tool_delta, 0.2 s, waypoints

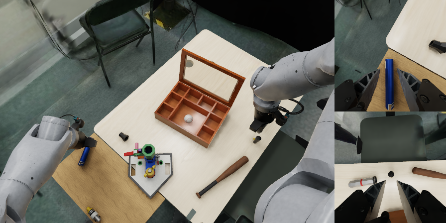R 351 796 351, 18 97 -18, -70 0 -72, 24. L -321 874 322, 5 97 25, 98 0 -20, 40. Camera 902, 0 88 47, 100 0 0

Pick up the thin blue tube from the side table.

R500500500500500500501 L498502507500499500499
